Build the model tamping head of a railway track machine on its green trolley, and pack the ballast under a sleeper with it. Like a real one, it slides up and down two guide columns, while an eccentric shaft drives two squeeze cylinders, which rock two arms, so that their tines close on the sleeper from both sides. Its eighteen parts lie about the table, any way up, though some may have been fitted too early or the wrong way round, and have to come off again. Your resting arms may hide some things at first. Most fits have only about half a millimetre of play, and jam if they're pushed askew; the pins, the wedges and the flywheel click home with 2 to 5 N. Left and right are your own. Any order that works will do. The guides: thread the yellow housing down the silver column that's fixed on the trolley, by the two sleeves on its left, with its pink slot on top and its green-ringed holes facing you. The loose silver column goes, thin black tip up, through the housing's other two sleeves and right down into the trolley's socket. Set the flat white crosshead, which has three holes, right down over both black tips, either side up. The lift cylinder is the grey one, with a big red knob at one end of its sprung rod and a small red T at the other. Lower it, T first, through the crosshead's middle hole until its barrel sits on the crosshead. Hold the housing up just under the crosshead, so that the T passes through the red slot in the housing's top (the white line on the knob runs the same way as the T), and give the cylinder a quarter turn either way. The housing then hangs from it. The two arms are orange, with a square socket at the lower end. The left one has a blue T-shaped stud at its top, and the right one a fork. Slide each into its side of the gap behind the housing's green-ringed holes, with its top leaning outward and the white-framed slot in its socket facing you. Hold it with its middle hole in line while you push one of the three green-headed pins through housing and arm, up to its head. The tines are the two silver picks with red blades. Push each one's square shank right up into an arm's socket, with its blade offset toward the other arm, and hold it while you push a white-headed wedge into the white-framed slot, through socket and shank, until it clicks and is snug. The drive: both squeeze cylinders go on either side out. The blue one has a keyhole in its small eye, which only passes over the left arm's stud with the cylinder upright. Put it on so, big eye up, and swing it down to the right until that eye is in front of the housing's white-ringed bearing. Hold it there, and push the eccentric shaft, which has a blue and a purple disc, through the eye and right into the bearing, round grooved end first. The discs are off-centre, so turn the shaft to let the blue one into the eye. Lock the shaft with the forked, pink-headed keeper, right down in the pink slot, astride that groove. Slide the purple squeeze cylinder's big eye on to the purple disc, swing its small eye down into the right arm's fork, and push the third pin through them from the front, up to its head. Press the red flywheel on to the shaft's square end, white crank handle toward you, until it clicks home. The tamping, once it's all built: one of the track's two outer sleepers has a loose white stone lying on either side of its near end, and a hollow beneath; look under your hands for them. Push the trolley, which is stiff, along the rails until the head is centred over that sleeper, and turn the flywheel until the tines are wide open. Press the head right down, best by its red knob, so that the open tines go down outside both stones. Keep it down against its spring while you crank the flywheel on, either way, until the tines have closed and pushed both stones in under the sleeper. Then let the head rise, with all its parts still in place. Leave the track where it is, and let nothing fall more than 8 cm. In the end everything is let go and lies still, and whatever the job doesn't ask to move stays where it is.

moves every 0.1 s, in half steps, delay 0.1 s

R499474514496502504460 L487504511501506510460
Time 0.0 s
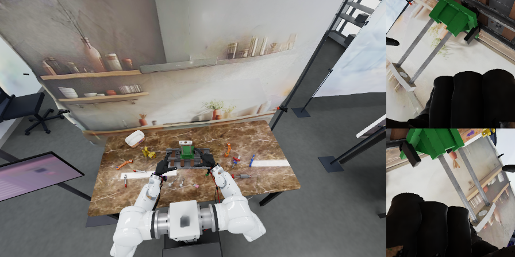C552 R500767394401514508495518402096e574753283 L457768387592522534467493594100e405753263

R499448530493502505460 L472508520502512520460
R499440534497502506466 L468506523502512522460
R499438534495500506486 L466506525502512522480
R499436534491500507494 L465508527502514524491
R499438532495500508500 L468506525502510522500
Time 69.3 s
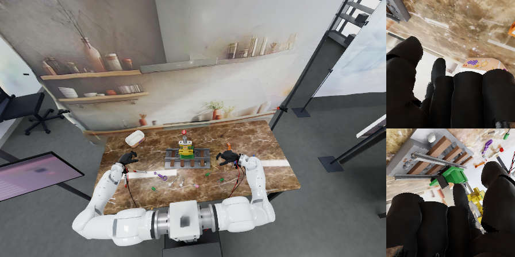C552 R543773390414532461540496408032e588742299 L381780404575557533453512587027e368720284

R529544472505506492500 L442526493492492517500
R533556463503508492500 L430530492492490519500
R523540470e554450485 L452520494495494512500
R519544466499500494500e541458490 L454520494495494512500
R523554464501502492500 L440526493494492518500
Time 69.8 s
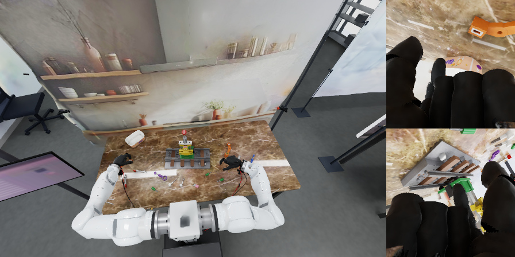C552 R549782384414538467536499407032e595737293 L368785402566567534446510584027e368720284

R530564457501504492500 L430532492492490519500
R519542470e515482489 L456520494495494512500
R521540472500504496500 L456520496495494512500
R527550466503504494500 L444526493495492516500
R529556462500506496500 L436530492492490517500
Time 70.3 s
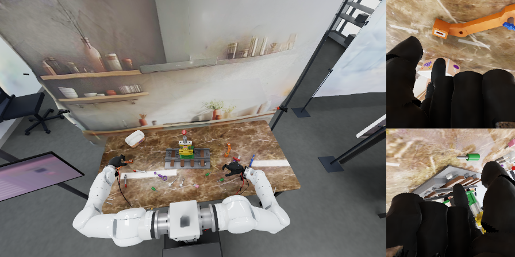C552 R555793377415543470533500406032e599733290 L354791401554577535440506580027e368720286

R520538474500504496500 L456520494495492512500
R507516489e516482503 L464516497497494510500
R502502498e521472514 L466518497497496510500e509514509
R502504498 L468516497495496508500
R498504498 L474512498497496506500
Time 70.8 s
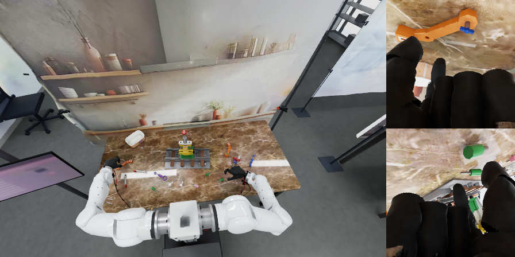C552 R558799373415545472531500405032e600731289 L343796399544583534435503576027e369722288

L476508498497496506500
Re515478515 L482508498498496504500
Re516474518 L486508499498498504500
R500504498 L488510497497498506500
R498504498 L488508499
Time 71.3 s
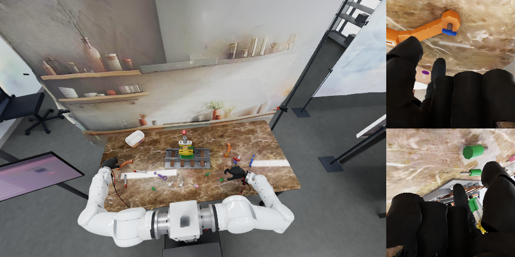C552 R558799373415545472531500405032e603727291 L338797399539586534433501574027e370723290

L488508499500498504500
Re509484513 L492506499
Re509484513 L498504498
hold
hold
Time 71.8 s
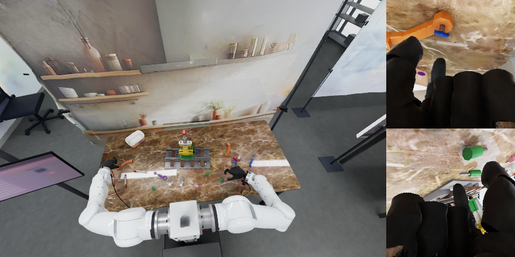C552 R558799372415545472531500405032e604726292 L337798399537586534432500573027e371724291

hold
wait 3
R486516497 L501520506
R475528492 L505536510
R471528489 L511536513
R479522492500502502500 L507526513500502500500
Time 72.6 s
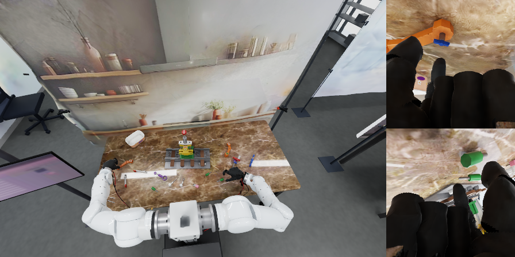C552 R555803372415546472531500405032e602728292 L337803399537587534432500574027e373726293

R482518496e497502510 L503520510
R483518492e501498512 L503516510
R487516493 L505514509
R490512495 L505510509
R492510497 L505510507
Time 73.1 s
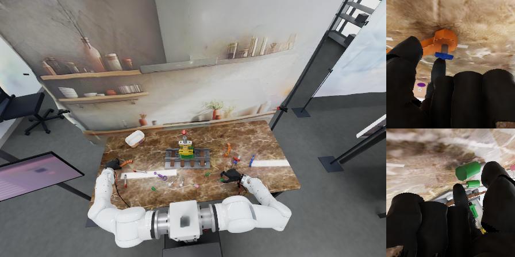C552 R551807371415545473530500405032e601729293 L338808401537587533433500574027e376729298

R492512497 L503510506
R490514497 L505512507
R490512497e501498512 L505510507
R494506497e503494510 L504504504
R498504496
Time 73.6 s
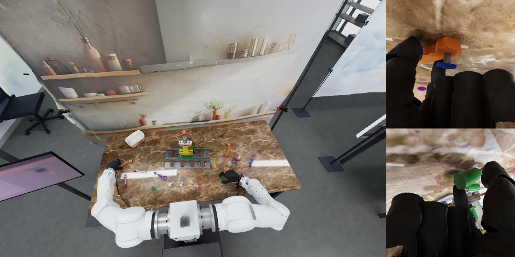C552 R549809370415545473530500405032e600730294 L339811402537587533433500574027e379730301

hold
hold
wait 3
R500502498500500500466 L502500502500500498471
R500502498500500500466 L504498504500500498471
R500502498500500500489 L500500502500498500489
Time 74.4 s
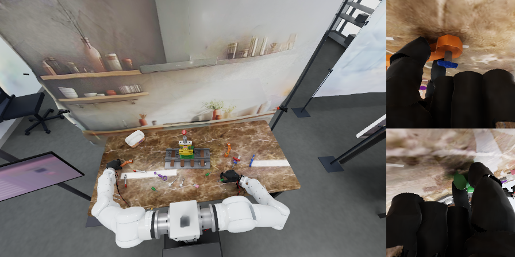C552 R549809370415545473530500405014e601730295 L339810402537586534433500574015e379730301

R500502498500500500489 L500498500500498500489
R500502498500500500489 L502500500500500498489
hold
L496500500
hold
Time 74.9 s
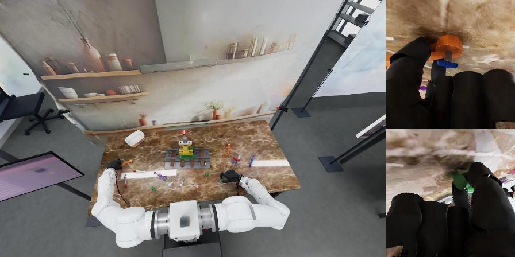C552 R549809370415545473530501405014e601729295 L339811402538586534433500574015e378730301

hold
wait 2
R492466501491502505490 L512460499504504504490
R484428503485504511490 L526420500509508509490
R473430510482506516490 L550426499515516513490
R465460507478506518490 L569458496518520518490
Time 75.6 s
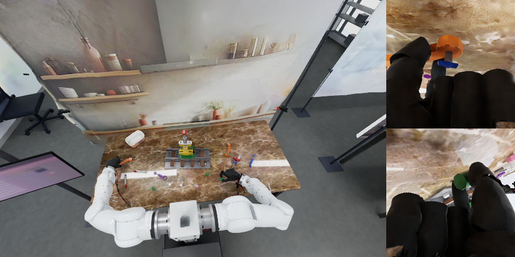C552 R548802370412538473527495404014e604725294 L342801403535586537435494576015e374727294

R472484503483504515490 L559486493513516513490
R473482508482506516490 L555486493513516513490
R469480511478508520490 L561478495516518518490
R473484508485504515490 L553484497513516513490
R473484510485506515490 L555488495513516513490
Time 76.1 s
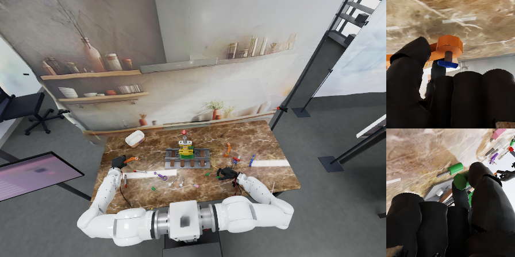C552 R541797371406520473523480405014e604725295 L356794404529585545449473582015e370724286

R469480511478508520490 L558480497516518518490
R471484507482506516490 L553486495513516513490
R473484508483506515490 L553484495513516513490
R469480509478508518490 L558478497516518518490
R473482508485506515490 L553484497513514511490
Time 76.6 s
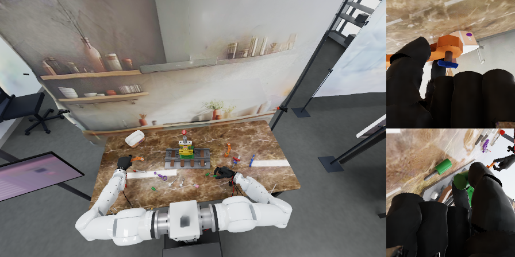C552 R534794373403501478521466408014e603726296 L369788404524581553466456583015e370724283

R473484508482506516490 L553486497513514511490
R471482511476508520490 L560480497516518518490
R473484510483506515490 L553484497513516513490
R473482510485506515490 L553484497515514511490
R469480509478508520490 L560478499519518516490
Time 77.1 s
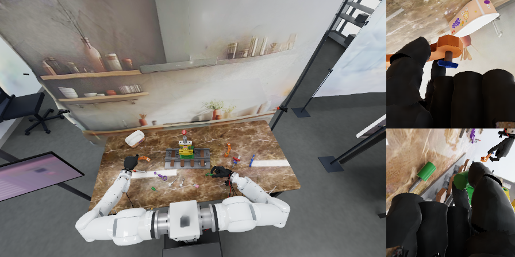C552 R528792374402484485520453414014e602728297 L382783404521577561483441579015e370724282

R473484508482506516490 L554486499513516511490
R473484508484506517490 L552482501513514513490
R471480511478508520490 L560474501518516518490
R473484508483506515490 L554480501515514511490
R473482508483506515490 L552480501515516511490
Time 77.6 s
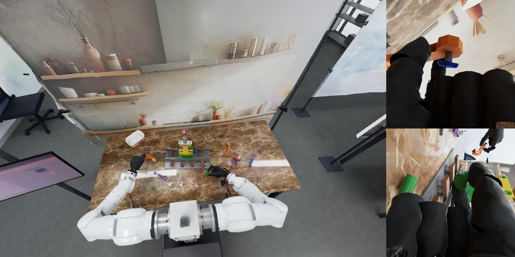C552 R521789376405468496523441423014e600730297 L396778404520570569503430571015e371726283

R469480511478508520490 L562474502518518518490
R473484506484506517490 L550478500515514513490
R475484506483506515490 L552478501515514511490e510514503
R471482509476510518490 L560476501519518516490e509514507
R473482506482506516490 L550480500513514511490
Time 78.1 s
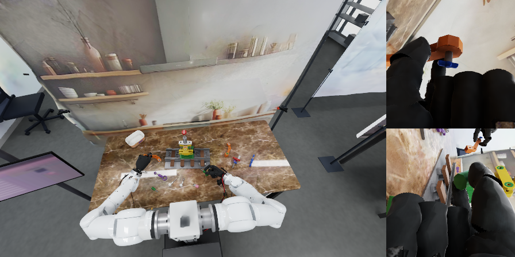C552 R515786378411456510527431433014e598732297 L409773404521563575523422559015e372727285

R473482508484506517490 L548478502515514513490
R473482512478510520490 L560472501519518516490
R475482508482508516490 L552478503515514511490
R475484506483506515490 L550478502515514511490
R473482512478510518490 L560474501518518518490
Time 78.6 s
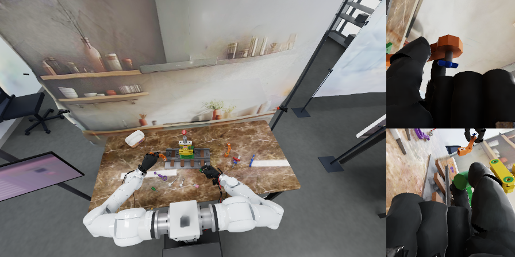C552 R509783379419446524534424444014e596735296 L422767404524555580539419544015e374729288

R475482508482508516490 L550478502515514513490
R475482508482506516490 L550474502515514511490
R473482512478508520490 L560474501519518516490
R477482508482508516490 L550476500515516511490
R477484508483508515490 L550476502515514511490
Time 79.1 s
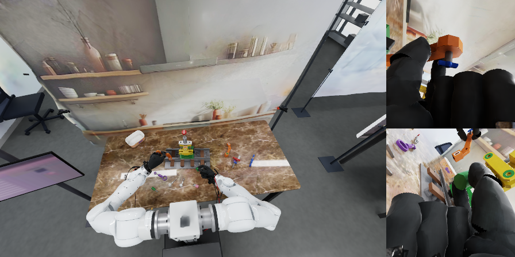C552 R502780380430441540542421456014e593738295 L435762404528546584555421525015e375730293

R473482512478510518490 L560474501518518518490
R475482508482506516490 L552476503515514513490
R477482508482506516490 L550474502515514513490
R475482512478510518490 L560474501519518516490
R475482508483508515490 L550476502515514511490
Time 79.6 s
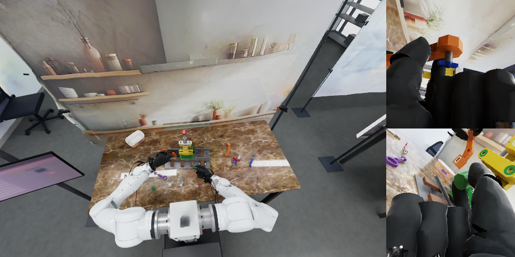C552 R496777382441441555551420467014e590742293 L448757404534538586568427506015e377730297

R473480508480508516490 L522486502506506505490
R471480511474510522490 L504498500
R461476511472510526490
R463476511472512526490
R463474511472512526490
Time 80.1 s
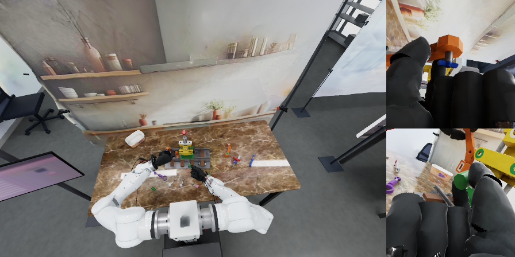C552 R488774384457446572562424481014e584746292 L453754405537536586571429499015e378730300

R463476511472512526490
R463476511472512526490
R463476511470512525490
R479482508483506515490
R483482509487506513490
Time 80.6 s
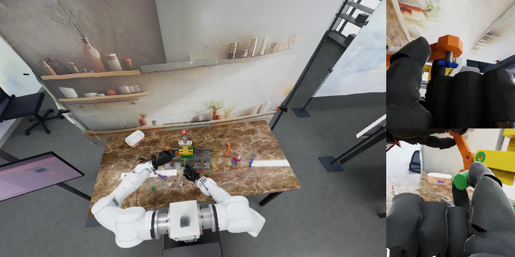C552 R478769386474460588576435493014e575752289 L453754405537536586571429499015e378730300

R483488511483508515490
R477482508482508516490
R489488507491506509490
R491490507493504507490
R491492507489504507490
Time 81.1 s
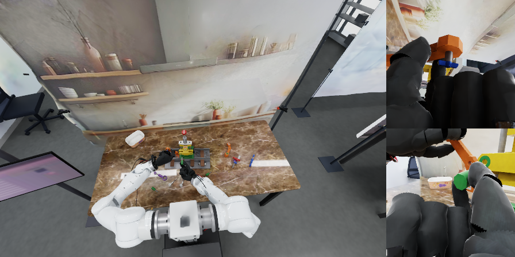C552 R474767387482469593582442496014e569755288 L453754405537536586571429499015e378730300

R489490507489504509490
R491486507491506509490
R491488507489506509490
R491490507491504507490
R497494506496502504490
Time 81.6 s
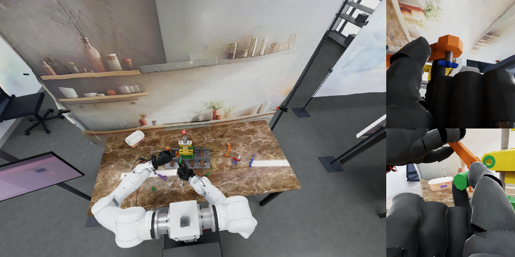C552 R471766387487477596585448499014e565756287 L453754405537536586571429499015e378730300

R501496506
R503496506
R504494504
R504494504
R504496504
R504496504
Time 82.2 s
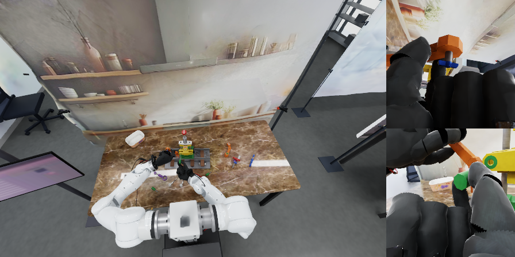C552 R470765388488478597586449499014e564756287 L453754405537536586571429499015e378730300

R504496504
R504496504
R504496504
R504496504
R502498504
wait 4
L506498501502502500490
L512494501
L514494501504502502490
L510496501
L504498500
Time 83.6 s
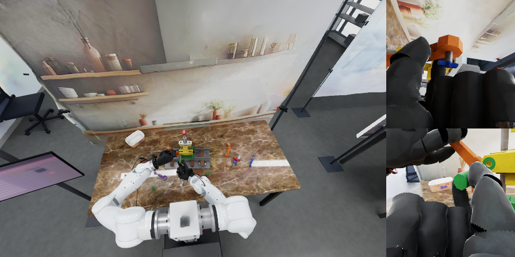C552 R471765388488478597586449499014e564756288 L454754405537535586571430497015e379730301

hold
hold
L508500501
L514500501
L512500499
L512500499
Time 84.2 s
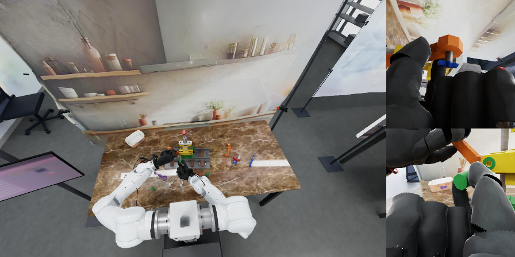C552 R471765388488478597586449499014e564756288 L456754405537535586572430497015e379731301

L514500501
L514500499
L514500499
L514500499
L512498499
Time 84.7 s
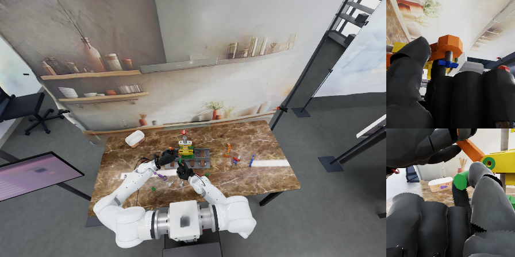C552 R471765388488478597586449499014e564756288 L458754405537535586572430497015e380731302

L512498501
L516500501498502498490
L514500499
L506500501
hold
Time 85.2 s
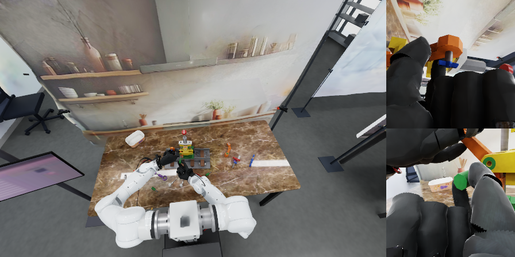C552 R471765388488478597586449499014e564756288 L461753405538535586571430497015e381732303

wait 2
R499498506506502501490
R499496510510502501490 L502502500500498502490
R497496512510502499490
R495496510510500499490
R496498504
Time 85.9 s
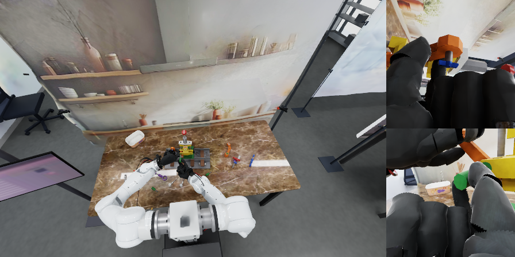C552 R471764390490472595586449494014e563757289 L462754405538535586571430497015e381732303

hold
R496500496
R496500498
R496500498
R496500498
R496500496
R496500496
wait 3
R498500504
R499500510
R501500510
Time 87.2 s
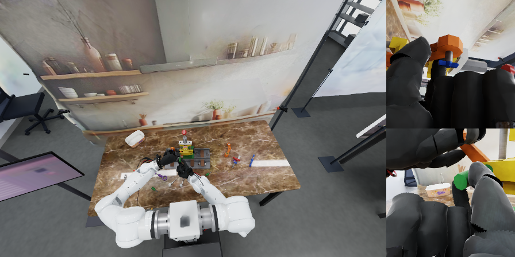C552 R470764391489470595586449494014e563757289 L461754405537535586572430498015e381732303

R503500512
R503500516
R503500514
R503500514
R501500514
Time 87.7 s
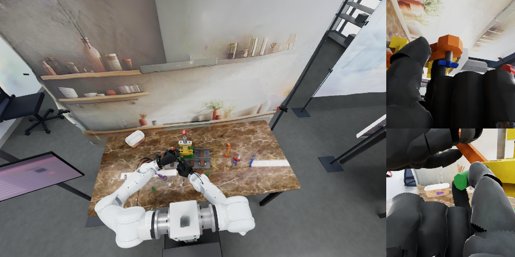C552 R470764393489470595586449494014e562757291 L461754405537535586572430498015e381732303

R501498512
R501498512
R500500500
R500500500
hold
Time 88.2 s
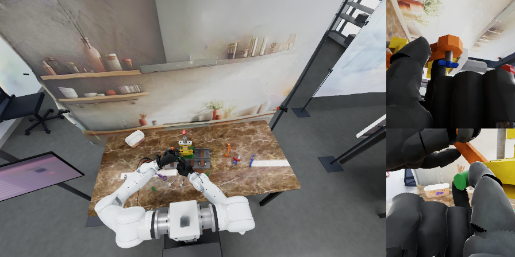C552 R470764395489470595586449494014e561757292 L461754405537535586572430498015e381732303

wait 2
R501500506
R503498512
R503498512
R500500500
R500500500
hold
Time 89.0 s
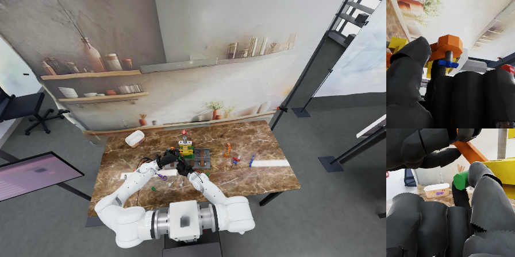C552 R469764395489470595586449494014e561757292 L461754405537535586572430498015e381732303

hold
R504498502500498500490
R508498503
R508498503
R506498503
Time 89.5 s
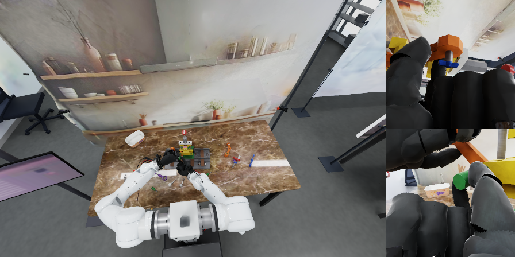C552 R470764395488470595586449495014e561757292 L461754405537535586572430498015e381732303

R506498505
R506498505
R504498504
R504498504
R504498504
R504498502
R504498502
R504498502
R504498502
R504498502
R504498502
R504498502
R504500502
R502500502 L500498500
L502498500
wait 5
R501500508498502500490
R501500514
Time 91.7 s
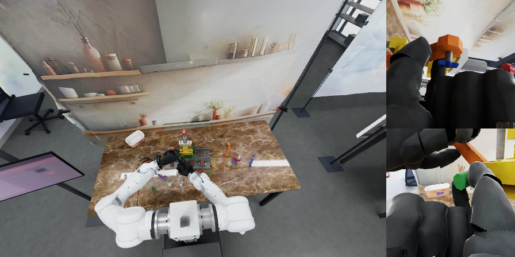C552 R470764395488470595586449495014e562757292 L461754405537535586572430498015e381732303

R501500512
R501500512
R501500514
R501500514
R501500512
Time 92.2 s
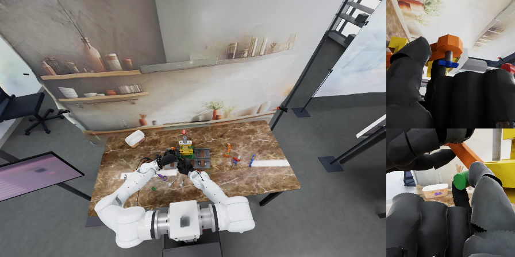C552 R470764398489471595586449495014e561757294 L462753405537535586572430498015e381732303

R500500500
R500500500
hold
hold
hold
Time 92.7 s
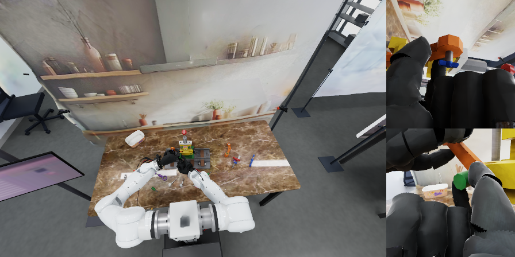C552 R470764398489471595586449495014e561757294 L462753405537535586572430498014e381732303

L500498498502500500515
L500498498500500500515
L500500500500500500511
hold
hold
hold
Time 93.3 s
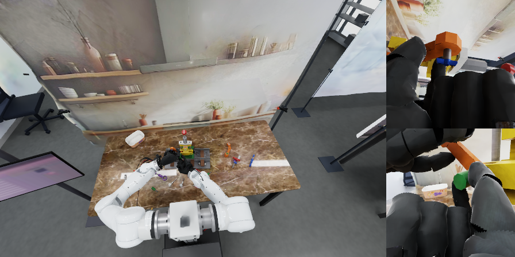C552 R470764398489471595586449494014e560757294 L462753405537535586572430497023e381732303

R498500502
R499500506
R499500508
R499500508
R499500508
R500500500
R500500500
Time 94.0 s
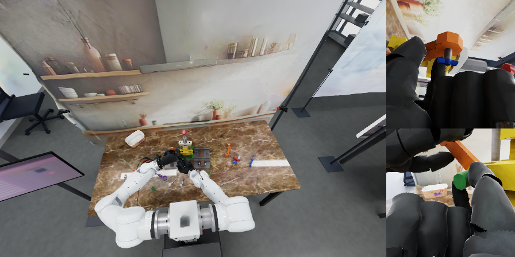C552 R470764399488471595586449495014e560757295 L462753405537535586572430497023e381732303

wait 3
R500500500500500500516
R500500498500500500516
R500500498500500500512
R496502496
R496502496
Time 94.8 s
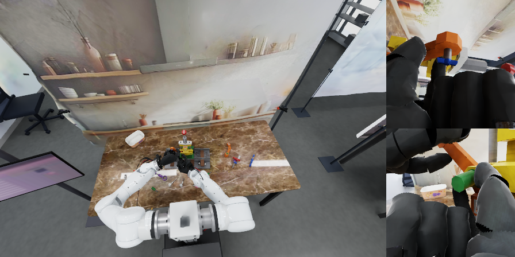C552 R471764400489471595586449494023e560757295 L462753405537535586572430497023e381732303

R494502495
R494504495
R495504493
R497502494
R495502493
R494504495
R496504496
R497504494
R495502493
